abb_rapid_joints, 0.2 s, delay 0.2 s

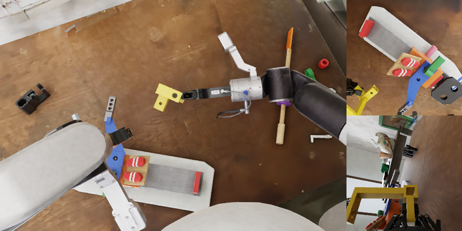R joints 14 52 -39 -79 98 36 39, 427 -142 93, 38 91 -15, 22 -25 -94, 12. L joints -128 28 123 -117 -7 -6 -54, 354 47 230, 21 -15 -96, -2 99 -16, 20. Camera 154 5 979, 25 -12 -96, -44 -90 0
T_ROB_R: MoveAbsJ [14.4,51.5,-38.5,-78.7,97.7,35.7,39.2], vmax, fine, tool0;
T_ROB_R: g_MoveTo 11.9;
T_ROB_L: MoveAbsJ [-128.2,28.2,123.1,-117.0,-7.1,-5.7,-54.1], vmax, fine, tool0;
T_ROB_L: g_MoveTo 19.7;

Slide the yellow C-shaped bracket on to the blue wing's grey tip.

T_ROB_R: MoveAbsJ [12.0,44.5,-38.1,-80.3,113.4,39.9,27.9], vmax, fine, tool0;
T_ROB_R: g_MoveTo 0.0;
T_ROB_L: MoveAbsJ [-125.6,26.0,123.2,-112.0,7.1,-18.6,-46.0], vmax, fine, tool0;
T_ROB_L: g_MoveTo 19.0;
